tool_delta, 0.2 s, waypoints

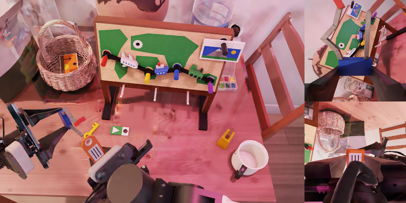R -94 531 183, -63 48 61, -69 2 -73, 34. L -193 536 274, 75 12 65, 26 85 -46, 48. Camera 849, 3 85 52, 100 -3 0

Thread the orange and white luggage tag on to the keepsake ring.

R496500511501498501466 L501500500500500500458
